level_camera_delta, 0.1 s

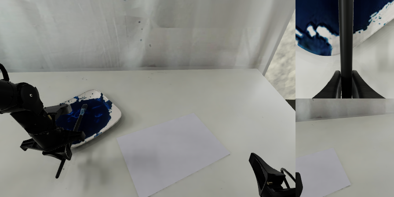R 244 321 183, -10 28 96, 99 9 8, 100. L -251 448 284, 14 99 1, 99 -14 6, 9. Camera 486, -2 65 76, 100 4 0

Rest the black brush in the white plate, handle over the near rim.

R500499501497500501460 L500500500500500500521
